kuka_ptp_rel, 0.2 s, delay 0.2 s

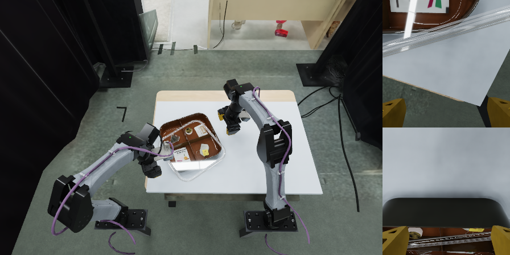R joints 18 127 115 -77 -12 87, 405 -140 107, -5 20 -98, -93 -36 -3, 69. L joints -29 77 54 -59 8 40, 205 174 110, 7 -19 -98, -93 -36 0, 69. Camera -131 5 982, 51 2 -86, 1 -100 -1

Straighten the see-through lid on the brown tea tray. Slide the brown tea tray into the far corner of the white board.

R: PTP_REL {A1 0.71, A2 0.09, A3 -6.78, A4 6.83, A5 0.02, A6 0.74}
R: GRIP(67.9)
L: PTP_REL {A1 -0.54, A2 1.62, A3 -5.79, A4 7.49, A5 -0.08, A6 -0.54}
L: GRIP(68.1)
